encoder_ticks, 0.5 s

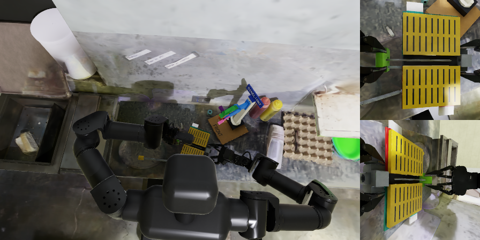R joints -12 -77 64 -121 -30 -11 14, 289 -116 144, 29 85 -43, 96 -26 13, 48. L joints -77 44 -96 -135 32 67 -35, 333 57 168, 5 -26 -96, -96 27 -13, 24. Camera 37 29 1284, 34 2 -94, 8 -100 1
1914,1175,2779,672,1708,1919,2202,48,1175,2549,957,518,2413,2811,1648,24

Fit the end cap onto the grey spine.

1914,1175,2779,672,1708,1919,2202,3,1190,2516,976,522,2432,2843,1666,0
